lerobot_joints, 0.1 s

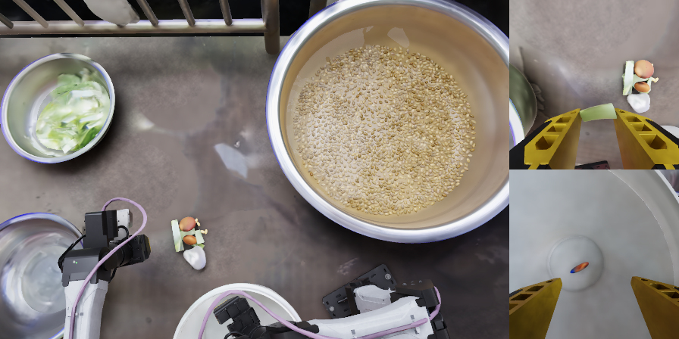R joints 74 79 86 -69 1 -19, 91 -6 255, 15 46 -88, 99 0 17, 93. L joints -23 114 104 -71 -1 -7, 383 152 133, 14 -4 -99, -28 -96 0, 41. Camera 192 -170 1083, 23 -5 -97, -47 -88 -7
{"right_j1.pos": 73.7, "right_j2.pos": 78.9, "right_j3.pos": 86.5, "right_j4.pos": -69.1, "right_j5.pos": 1.1, "right_j6.pos": -18.7, "right_grip.pos": 99, "left_j1.pos": -22.9, "left_j2.pos": 114.2, "left_j3.pos": 104.0, "left_j4.pos": -71.3, "left_j5.pos": -1.0, "left_j6.pos": -6.5, "left_grip.pos": 43}

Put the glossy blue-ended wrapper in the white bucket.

{"right_j1.pos": 64.5, "right_j2.pos": 79.4, "right_j3.pos": 98.2, "right_j4.pos": -69.1, "right_j5.pos": -0.8, "right_j6.pos": -0.6, "right_grip.pos": 100, "left_j1.pos": -21.0, "left_j2.pos": 112.3, "left_j3.pos": 102.2, "left_j4.pos": -71.4, "left_j5.pos": 1.2, "left_j6.pos": -5.5, "left_grip.pos": 39}
